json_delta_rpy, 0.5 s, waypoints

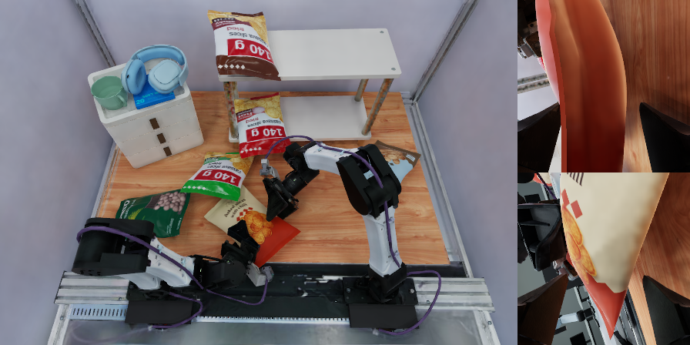R 194 -7 73, -53 73 -43, 29 -31 -90, 83. L 149 84 57, 77 -50 -41, -37 17 -91, 83. Camera -166 13 953, 51 2 -86, 2 -100 -2

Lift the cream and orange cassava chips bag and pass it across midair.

{"right": {"position": {"x": -10.8, "y": 9.9, "z": 16.9}, "rotation": {"roll": 3.8, "pitch": 0.0, "yaw": -2.8}}, "left": {"position": {"x": 4.3, "y": -14.9, "z": 13.6}, "rotation": {"roll": -8.8, "pitch": 0.4, "yaw": 0.5}}}
